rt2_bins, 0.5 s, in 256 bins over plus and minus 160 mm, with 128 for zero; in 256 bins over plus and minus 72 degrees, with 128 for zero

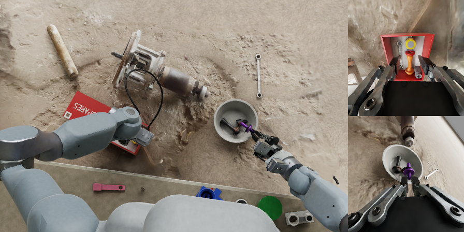R 392 -212 86, 61 49 -62, 79 -36 50, 10. L 319 244 71, 4 8 -100, -94 35 -1, 47. Camera 100 44 1551, 21 3 -98, 14 -99 0

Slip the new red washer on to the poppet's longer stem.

0 142 130 139 94 146 148 255 129 132 100 129 128 128 134
